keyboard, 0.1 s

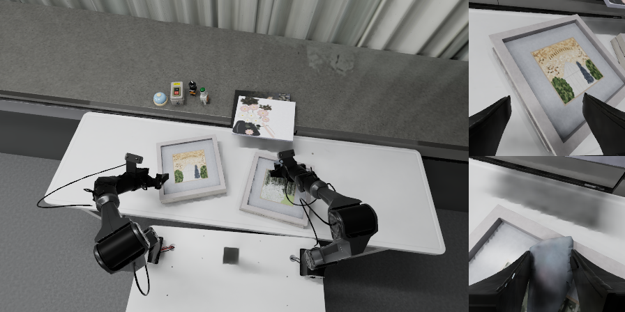R 217 939 453, -17 71 68, 97 0 24, 40. L -271 870 376, 41 71 57, 90 -24 -35, 85. Camera 1001, 2 89 46, 100 -2 0

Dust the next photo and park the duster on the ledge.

R> a3 s8 q1 x40 L> x1
